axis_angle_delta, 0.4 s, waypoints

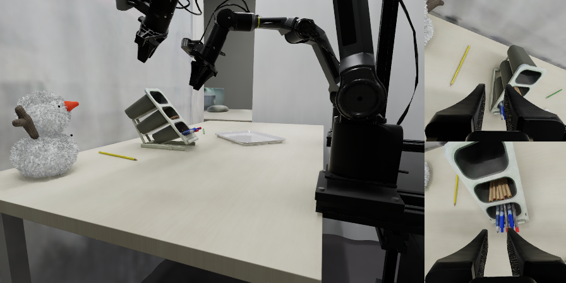R 450 -14 211, 34 29 -90, -1 -95 -31, 23. L 490 187 281, 62 -29 -73, 13 -88 46, 24. Camera 43 771 181, 40 -90 -18, -91 -40 0

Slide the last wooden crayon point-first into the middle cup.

right position: -0.2 -0.2 0.4; rotation: -0.81 -0.58 0.08 0.2; gripper: 2.4
left position: 0.0 0.0 0.0; gripper: 2.4
